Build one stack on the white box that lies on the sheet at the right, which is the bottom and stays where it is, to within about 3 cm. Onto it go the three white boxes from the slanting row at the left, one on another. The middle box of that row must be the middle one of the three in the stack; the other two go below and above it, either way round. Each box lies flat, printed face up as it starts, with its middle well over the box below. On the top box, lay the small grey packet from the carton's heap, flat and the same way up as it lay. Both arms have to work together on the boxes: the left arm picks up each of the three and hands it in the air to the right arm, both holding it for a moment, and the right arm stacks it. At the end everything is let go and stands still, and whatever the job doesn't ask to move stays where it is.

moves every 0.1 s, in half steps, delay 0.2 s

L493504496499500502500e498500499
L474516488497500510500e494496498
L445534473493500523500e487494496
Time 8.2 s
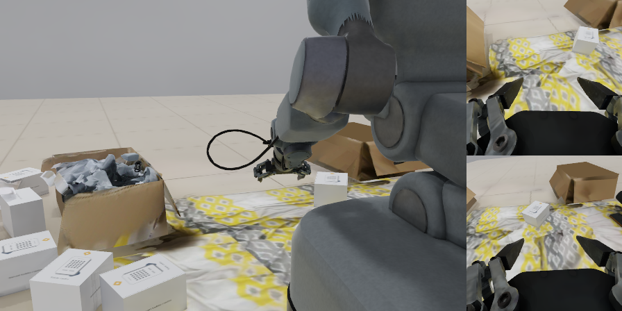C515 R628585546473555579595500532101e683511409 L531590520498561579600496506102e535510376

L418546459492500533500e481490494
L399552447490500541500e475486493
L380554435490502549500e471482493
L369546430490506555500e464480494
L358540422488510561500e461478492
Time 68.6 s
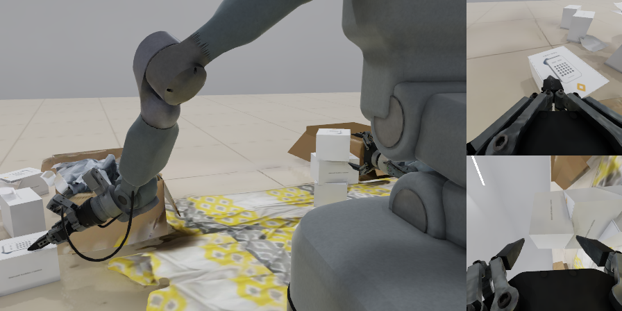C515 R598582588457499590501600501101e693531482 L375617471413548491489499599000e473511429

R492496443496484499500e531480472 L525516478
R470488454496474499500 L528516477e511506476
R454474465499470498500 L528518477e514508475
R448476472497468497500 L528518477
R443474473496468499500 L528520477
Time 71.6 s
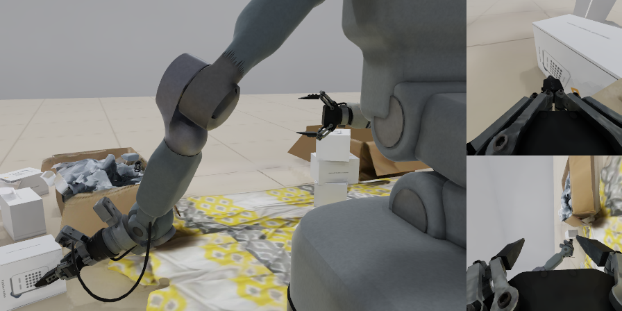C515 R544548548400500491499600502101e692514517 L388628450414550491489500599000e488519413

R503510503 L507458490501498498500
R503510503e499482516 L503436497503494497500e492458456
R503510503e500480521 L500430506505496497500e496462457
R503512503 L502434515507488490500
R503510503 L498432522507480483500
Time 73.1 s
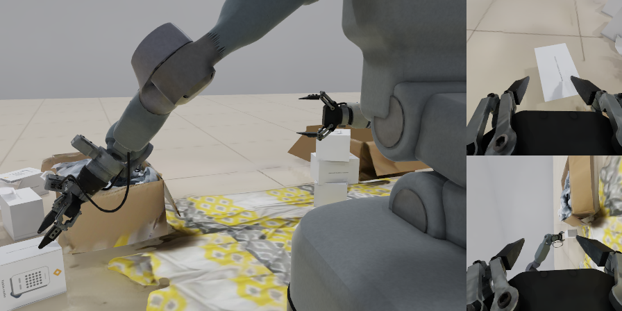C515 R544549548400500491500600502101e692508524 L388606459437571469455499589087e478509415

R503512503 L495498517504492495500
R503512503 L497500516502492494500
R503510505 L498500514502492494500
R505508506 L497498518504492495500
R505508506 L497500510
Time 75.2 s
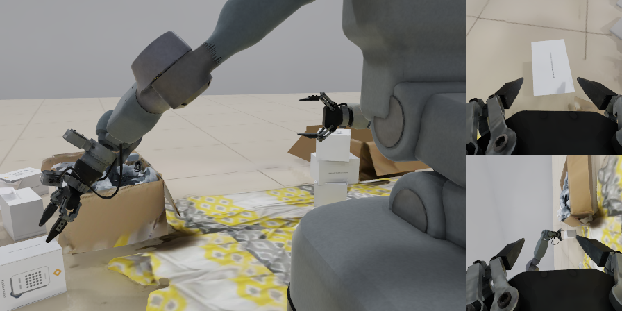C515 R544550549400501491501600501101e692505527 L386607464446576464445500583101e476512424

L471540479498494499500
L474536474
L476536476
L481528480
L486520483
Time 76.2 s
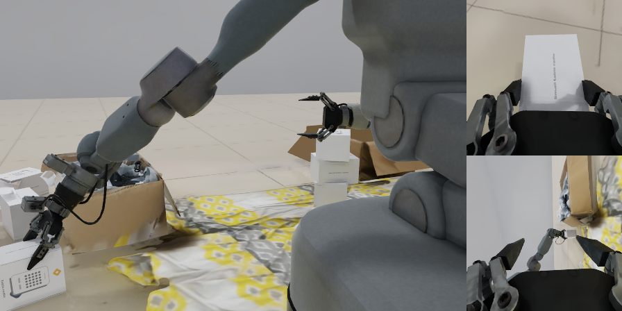C515 R544550549400501491501600501101e692505527 L377620459449576460438500579087e477518439

L501500498500500500478
L499500496
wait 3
L499490498
L501478498
L509452498
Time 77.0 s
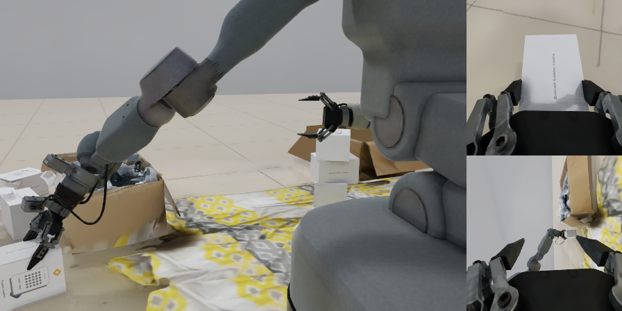C515 R544550549400501491501600501101e692505527 L377620459449577461438500579086e477517437

L513430504
L519414508
L526410512
L511442512
L498476512e490482493
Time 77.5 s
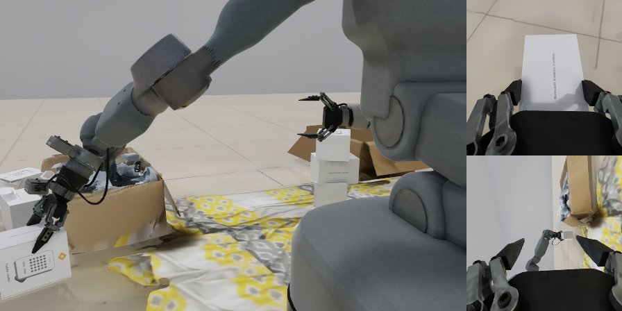C515 R544550549400501491501600501101e692505527 L383607457451577459437501578086e475512427

L499496504e493490502
L493494502
L494494505
L495494503
L495494503
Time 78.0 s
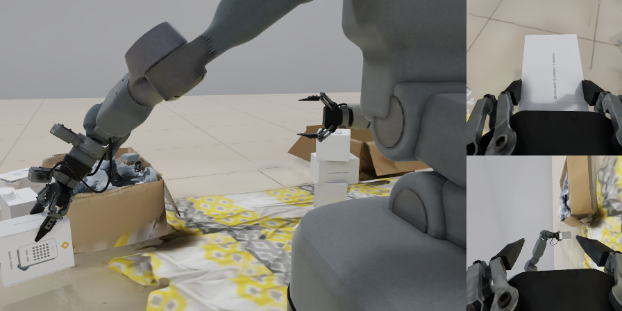C515 R544550549400501491501600501101e692505527 L384602458450577460438500578086e474509422

L494494505
L494494505
L494494505
L494494505
L494494505
L494494505
L495494503
L496496501
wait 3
L512494510491512510490
L526488518484522518490
L543494525482528518490
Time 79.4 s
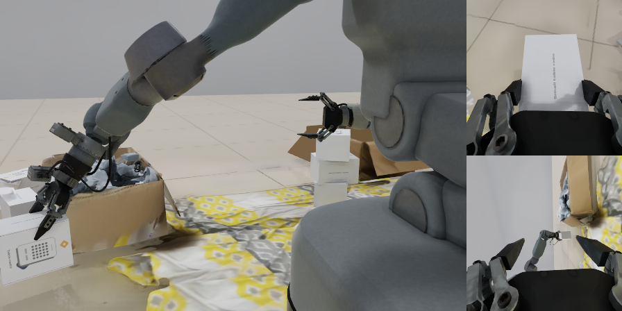C515 R544550549400501491501600501101e692505527 L383601458447575460439500579086e474508422

L543492525482528518490
L543492525482528518490
L543492525482528518490
L545492524482528518490e500496494
L545492524482528518490
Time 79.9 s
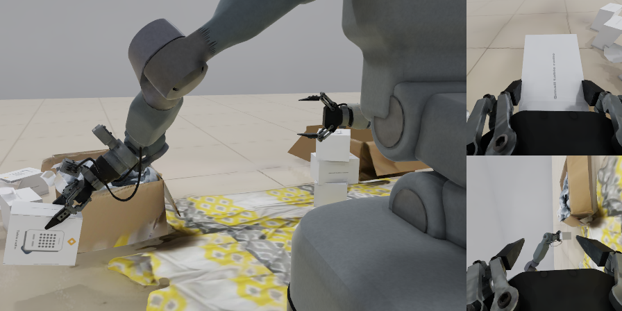C515 R544550549400501491501600501101e692505527 L391596464426557464459504591086e475507418

L544490526482528520490
L544490526482528520490
L550492527482528518490e527528485
L550490527484526518490e537534480
L553490524484524518490
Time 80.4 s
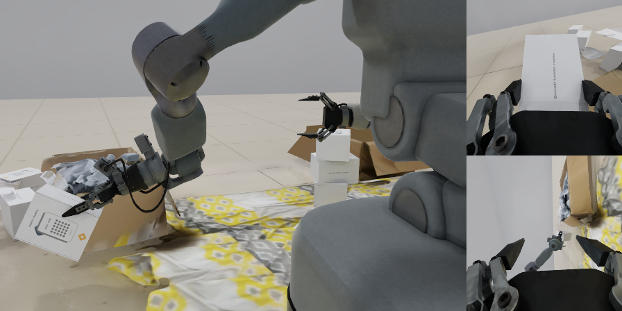C515 R544550549400501491501600501101e692505527 L401592472409535479483514597086e476508417

L553486526482526518490
L556488529482526518490e540530478
L557486532482526520490e558540467
L558488523482524518490
L553482524482524518490
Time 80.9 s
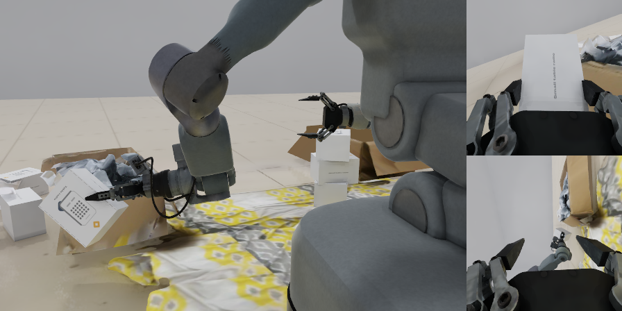C515 R544550549400501491501600501101e692505527 L414587481401515499504528596087e484516413

L558482530482524520490e543520475
L560484530482524520490e543520475
L555484527484524518490
L553480526484524518490
L558482530482524520490e530506478
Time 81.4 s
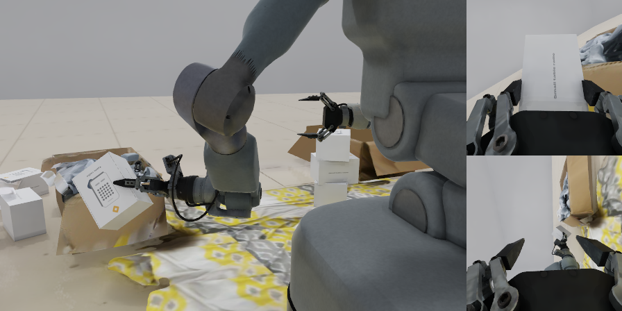C515 R544550549400501491501600501101e692505527 L429581490403498523519545587087e494521407

L557482532482524520490e535508473
L553484524485520516490
L552478528484520518490
L559478534484524518490e519498479
L559480534487524517490e527498473
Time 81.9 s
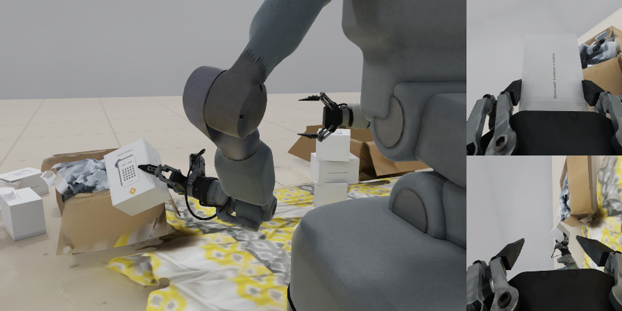C515 R544550549400501491501600501101e692505527 L444576500412487545528562573087e498521403

L551480524487518517490
L552476530486520519490
L557476534485522516490e508488479
L559478534485522516490e516490474
L552476528487520517490
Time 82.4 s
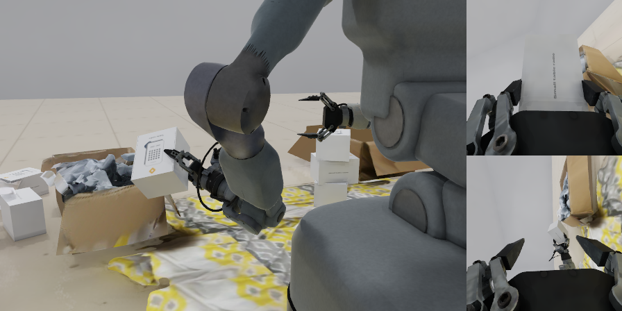C515 R544550549400501491501600501101e692505527 L460570510427481566531577556087e499519399

L551474532489520517490
L557474534489522517490e493484488
L561476535487522515490e496484486
L551474532487518515490
L554470535489520516490
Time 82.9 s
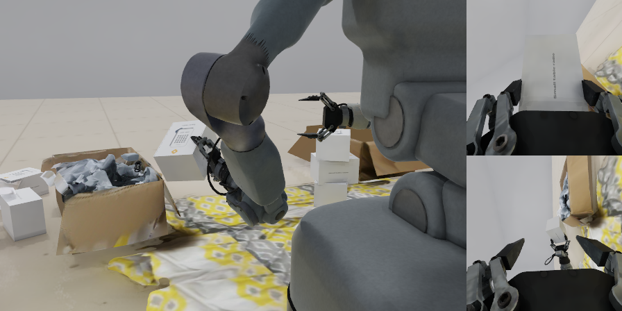C515 R544550549400501491501600501101e692505527 L476566519446481582528588539087e498515396

L558472536489522516490
L559474534487522515490
L559472534487520515490
L561470535489520516490
L563470535489522516490
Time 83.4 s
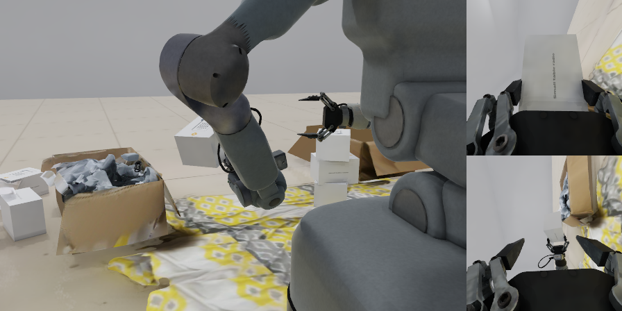C515 R544550549400501491501600501101e692505527 L490561528466486593519596522086e490508397

L560470537489522516490
L535476523496512507490
L532478520496508505490
L535484523493512508490
L537474523495514509490
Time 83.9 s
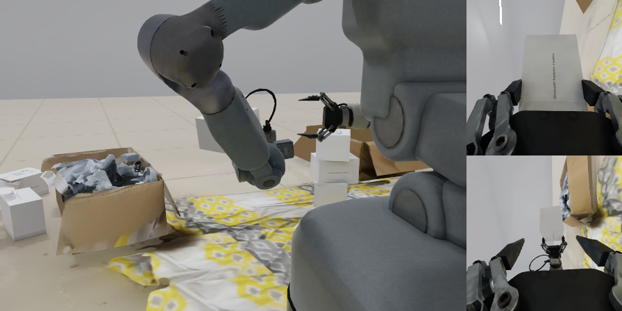C515 R544550549400501491501600501101e692505527 L502556535483493598510599509086e481502401

L521482515498506506490e498496499
L519484512499504502490e506502493
L517488511499504504490
L515482513498506506490
L513486512499506504490
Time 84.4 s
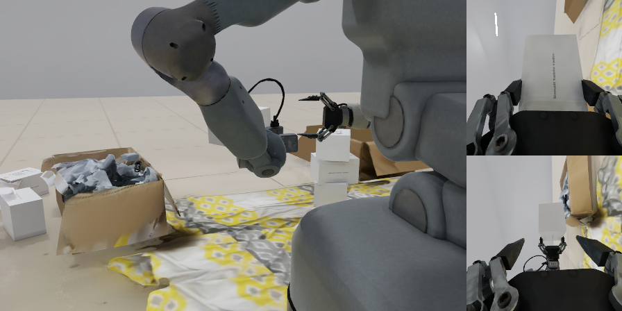C515 R544550549400501491501600501101e692505527 L510554539491497600505600503086e478500403

L514486510e503500497
L514488510499504502490e506504493
L512486510499504502490
L510484509501504502490
L507488506
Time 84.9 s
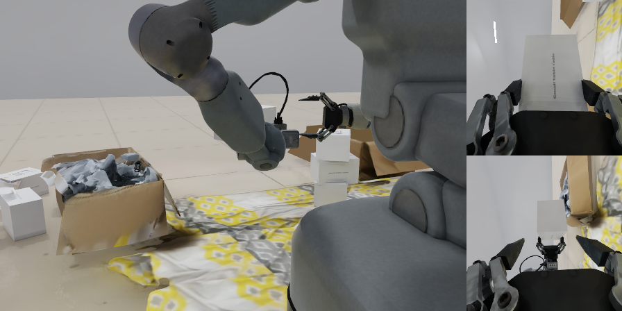C515 R544550549400501491501600501101e692505527 L513553541496500600501600500086e477499403

L501490504
L501492502
L501492502
L501492502
L501494502
L499494502
L500494500
L500496500
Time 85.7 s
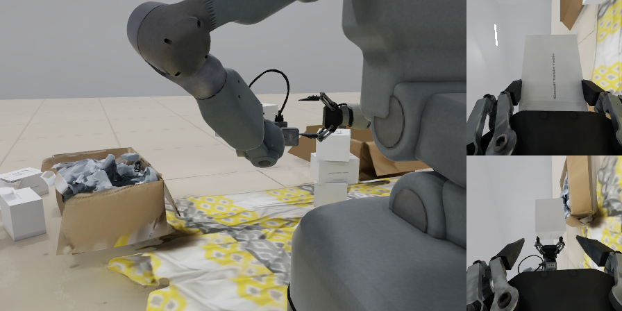C515 R544550549400501491501600501101e692505527 L514552542498500600500600500086e477498404

L500496500
L500496500
L500496500
L500496500
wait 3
R473504494
R445506490
R457500489
R466502494
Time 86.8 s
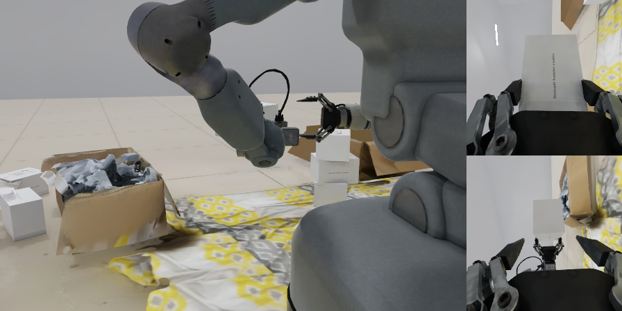C515 R541550549400501491501600502101e690506527 L514551542498499600500600501086e477498404

R461506497500504500500
R462500493
R471500493
R473500500
R475498499
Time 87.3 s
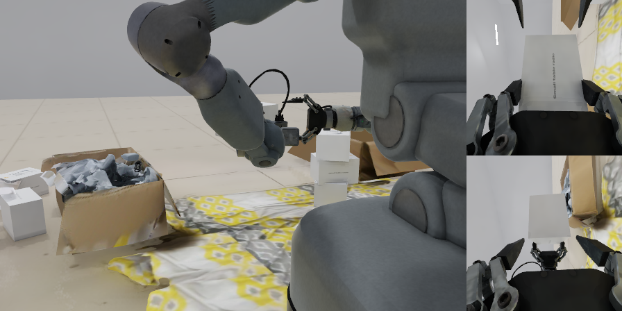C515 R531551547400501492501600502101e683510529 L514551542498499600500600501086e477498404

R479498500
R485498500
R485498500
R485500502
R484498499
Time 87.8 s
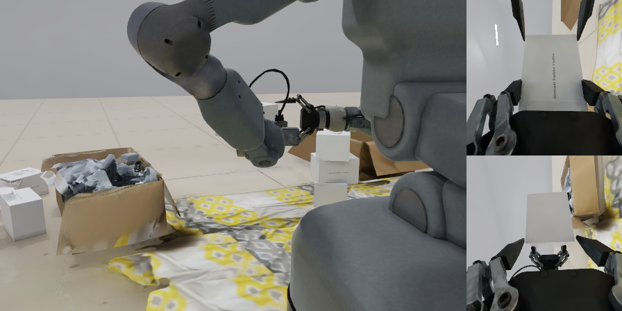C515 R527551546400501492501600501101e679511530 L514551542498499600500600501086e477498404

R485498500
R489498501500500500463
R496498501500500500463
R499498502500500500473
R500500500500500500479 L502496501
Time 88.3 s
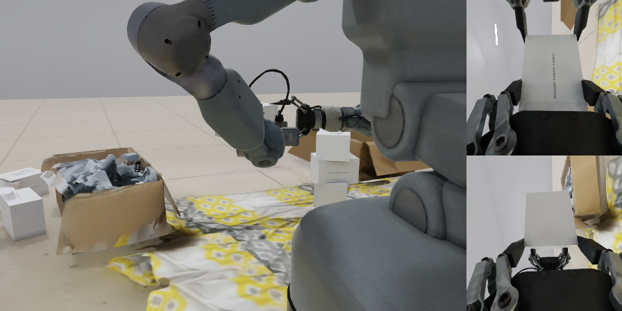C515 R524551546400501492501600501089e677512530 L514552542497500600500600500086e477498404

R498500499500500500479 L502498501
R498498499500500500479
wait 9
L502498501500500500516
L502498501500500500516
L502500501500500500513
L496506499
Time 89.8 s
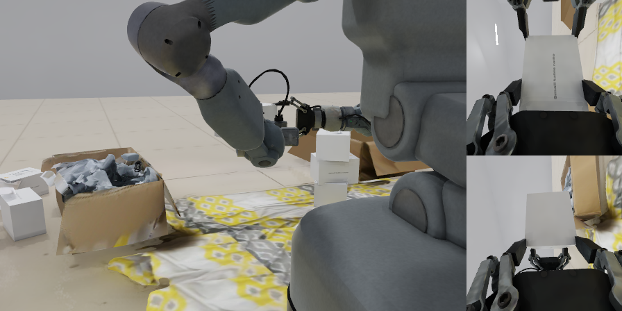C515 R524551546400501492501600501085e677512530 L514551542498499600500600501093e477498404

L494508498
L495510496
L495510496
L495510482
L496510465
L495512453496498501500
L493514446494496500500
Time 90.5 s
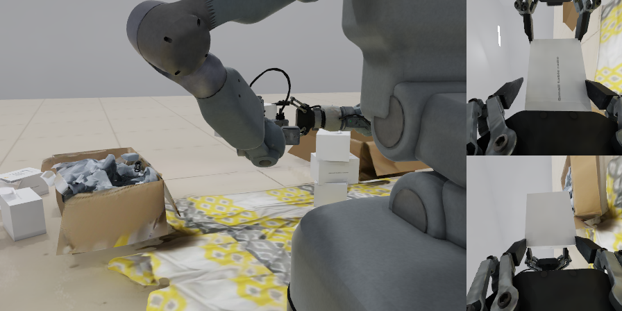C515 R523551546400501492501600501085e677512530 L515549540499497600500600503102e477497403

R523500519500504500490 L494508444494496500500e508466467
R548496535500508500490 L494500442e508462467
R558490542500510500490 L491492445
R554482537499510502490 L493488448
R552480534499510504490e542492477 L493498469
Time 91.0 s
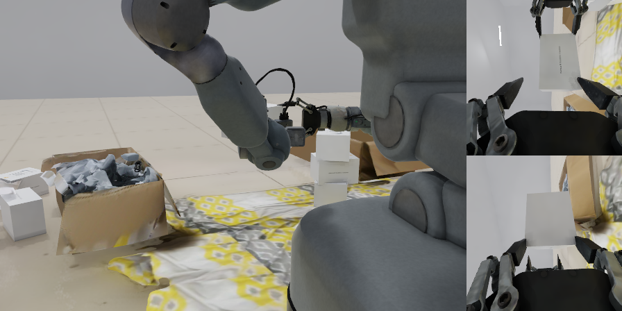C515 R530552551400503496503600502085e682510529 L516547527498498600501600502102e477489397

R554482537499510504490e541494475 L493512488e512494481
R554484537499508502490 L491514495e519504479
R554482537499508502490 L489514495
R554480537499510504490 L490514497
R554482537499510504490 L490516497
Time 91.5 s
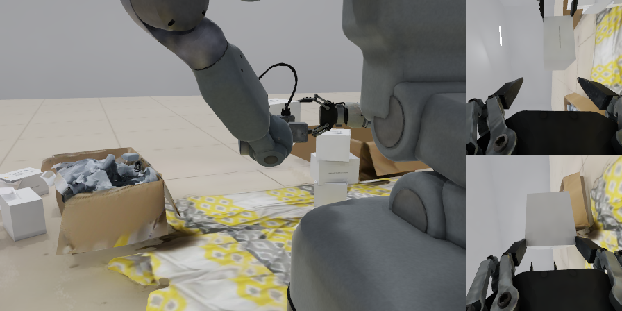C515 R544550561400503505503600501085e692507525 L516544523498498600501600502102e477484393

R554484537499508502490 L490516497e515504484
R556484537499508502490 L490516497e518506480
R555484539501510502490e530490478 L489516495
R555484539501510502490e528492477 L489516495
R556488537499510502490 L491516495
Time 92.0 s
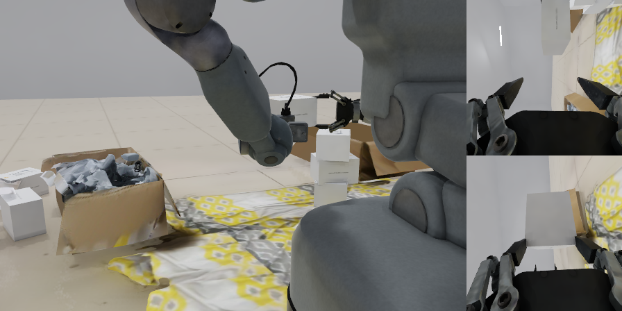C515 R559548571401502514503600501085e700502521 L516544523498498600501600502102e480484391

R555492539499510502490 L490516497
R554492541499510502490 L490516497e517504484
R557494540499510502490 L490516497e520506483
R559496540499510502490 L487516494
R556500542499510502490 L489516495
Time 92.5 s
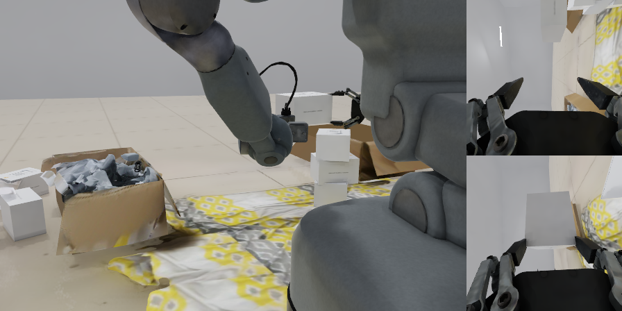C515 R573547581403502523503600501085e706499517 L516544523499498600501600502102e481485390

R556502542499510502490 L491516495
R556502542499510502490 L490516497
R558506542499510502490 L490516497e514504489
R558508542499510502490 L491516495e515504486
R534504525 L489516495
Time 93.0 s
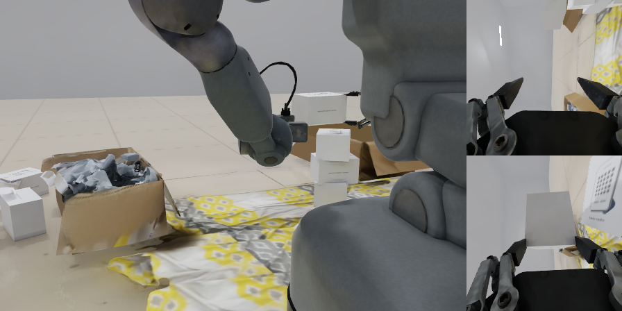C515 R587549591405502531502600501085e709497515 L516544523498498600501600502102e482485389

R531504522501504502490 L491516495
R531502522501504502490 L490516497
R534508527500506500490 L490516497
R519500514 L492512498
R517500513499504502490 L492512498
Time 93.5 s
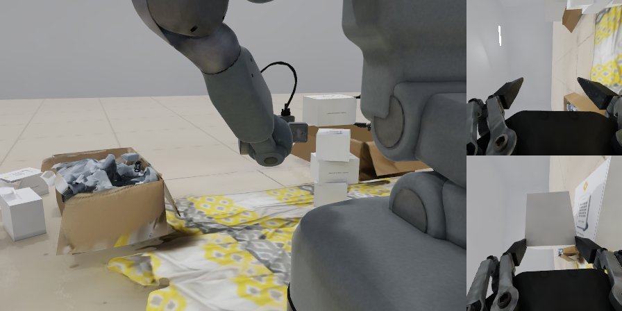C515 R597552598407502536503600501085e710496514 L516544523498498600500600502102e484485387

R517500513 L492512498e511504491
R517502513499504502490 L492510498e514504489
R514500510 L491510495
R510498509 L493510496
R510498509501502502490 L494510498
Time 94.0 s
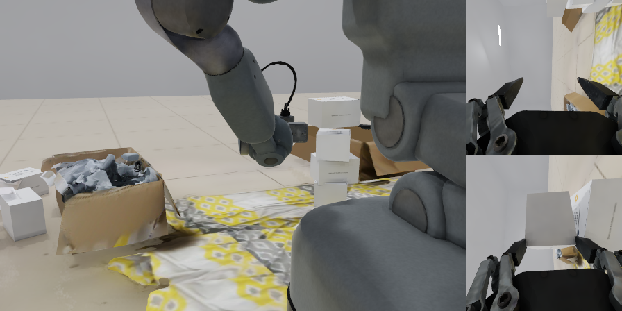C515 R602554601408503539503600500085e710497514 L516545523498499600500600501102e485486386

R510498509 L494510498
R508498509 L494510498
R505496506 L494510498
R499492502 L494510498
R498490499 L494508498
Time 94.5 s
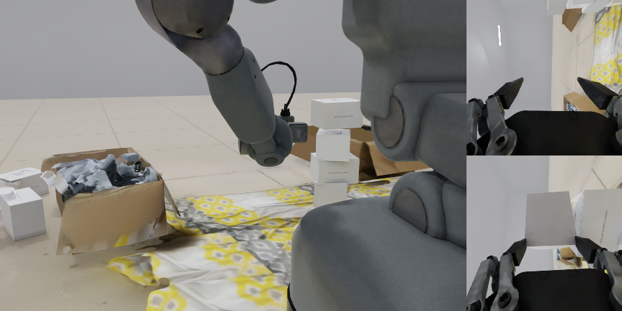C515 R604555603409503540503600501085e709497514 L515545522498499600500600501102e485486386

R498490499 L496504499
R498490499
R496492501
R496492501
R498494499
R500494500
R499494502
R498494501
R499494502
R498494501
R498494499
R498494501
R499494502
R499494502
R499494502
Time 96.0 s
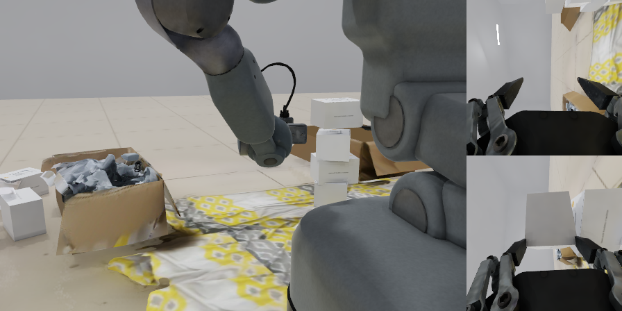C515 R604555603408502540503600501085e709497514 L515546522497500600500600500102e486486386

R499494502 L476500516502492488500
R499494502 L454502530501482477500
R499494502 L444498540502480473500
R500496500 L444494540502480473500
L444492540502480473500
L446492540504480474500
L446492542504480474500
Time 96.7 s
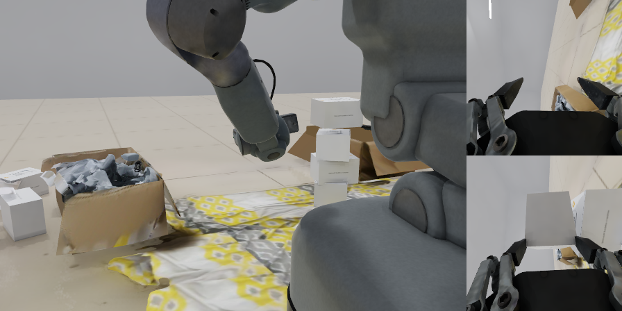C515 R604554603408502540502600501085e709497514 L502547530481503598522598501102e490493385

L446492542502480473500
L446490540504480474500
L444490540504480474500
L444494542502480473500e513546527
L444490542504480474500
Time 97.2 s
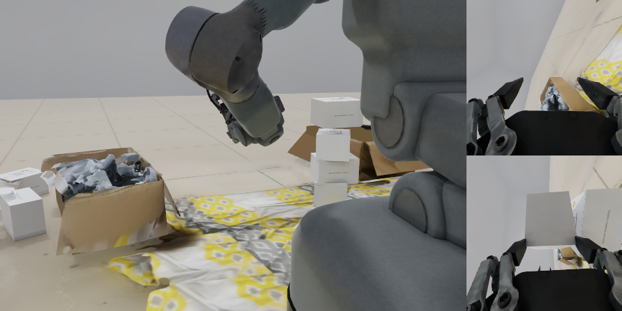C515 R604554603408502540502600501085e709497514 L487548539464510593545589507102e496504388

L444490542504480474500
L442492541502478473500
L442490541502478473500
L444492542504480474500
L440496541504480474500
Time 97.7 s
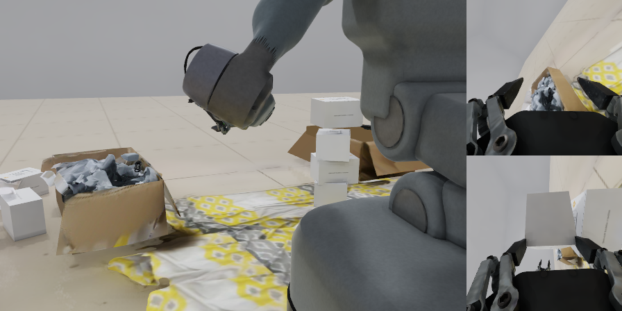C515 R604554603408502540502600501085e709497514 L473548549451522584564575518102e500517396

L441502539502478473500
L440502541501478475500
L442504541501480475500
L440508541502480473500
L441512539502478473500
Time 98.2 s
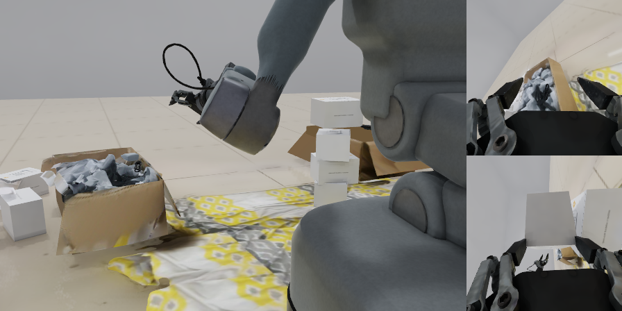C515 R604554603408502540502600501085e709497514 L458549559443535574576557531102e502529412

L441516539500480479500
L445522538498482479500
L445528536499482477500e451476567
L441520537500482479500
L446530534499480477500
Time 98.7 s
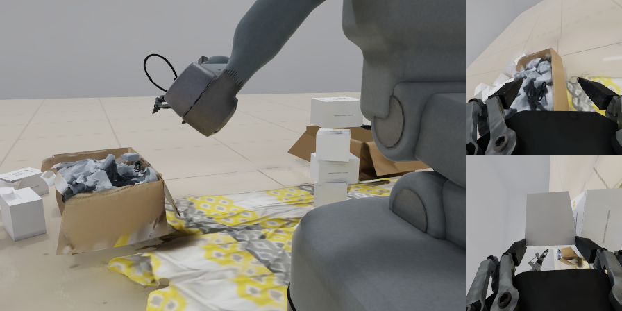C515 R604554603408502540502600501085e709497514 L444554568441549564581536547102e486525429

L447534532499480477500e481490565
L447536532500482479500
L445536532500482479500
L452544529498482479500e488486561
L450544529498482479500e482478561
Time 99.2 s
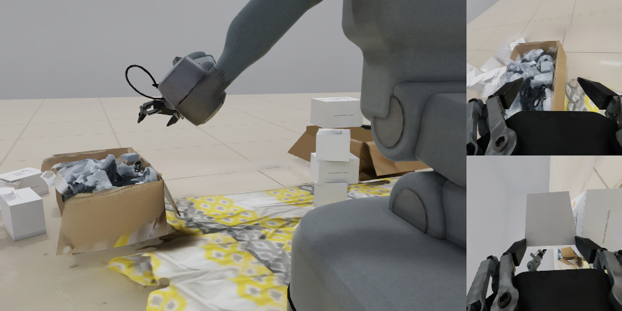C515 R604554603408502540502600501085e709497514 L431562577443562554578519560102e481522445

L464526514499490489500
L469524512498490491500
L475532515499490489500
L474530517500490487500e478470533
L483518508498494493500e468462516
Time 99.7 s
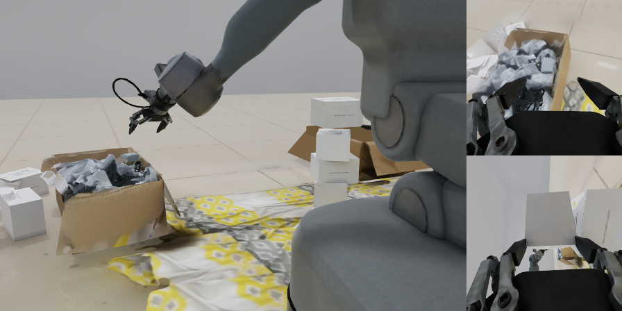C515 R604554603408502540502600501085e709497514 L422570583447570548573508568102e479520457

L477510501498496499500
L486518506499496496500
L488520507500494494500e486478519
L489514507499496496500e481472515
L483510501498498499500
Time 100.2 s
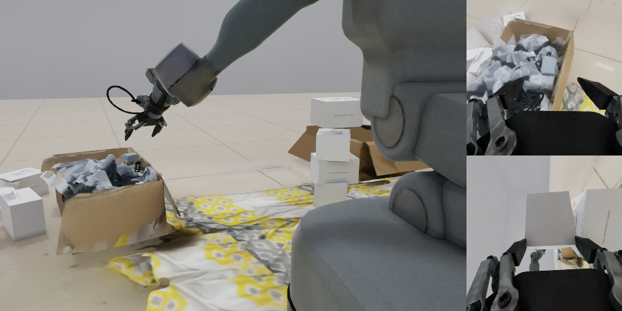C515 R604554603408502540502600501085e709497514 L419575585450574546569502572102e476516462

L489510503499496498500
L488512505499496496500
L492510506e485476514
L494508500e483476508
L492502498
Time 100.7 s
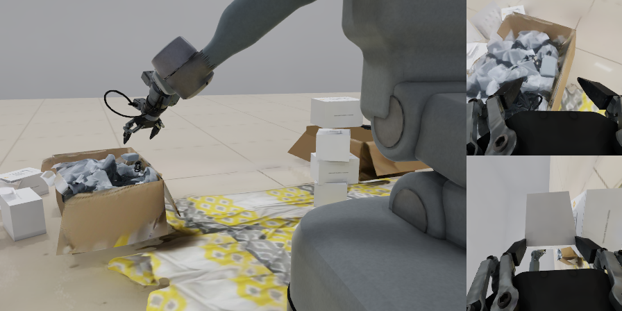C515 R604554603408502540502600501085e709497514 L416578587452576544567500574102e474512465

hold
hold
hold
R499512504500502500490 L486514512500506500468
R498526508 L472528525500514500468
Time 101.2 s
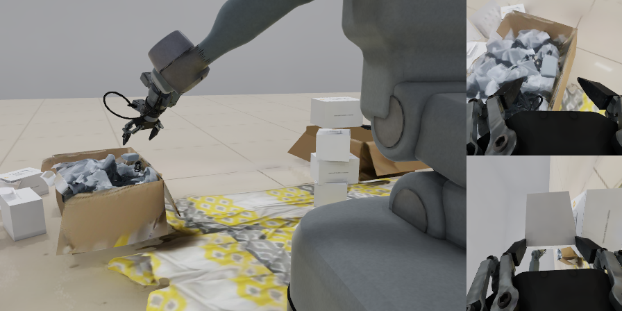C515 R604554603408502540502600501085e709497514 L416578587452576544567500574102e473509466

R496534505 L463538520498512499477
R500534500 L466538515496508499494e497478539
R501528498 L473536513e501480540
R501524498 L473532513
R499520498 L480534511
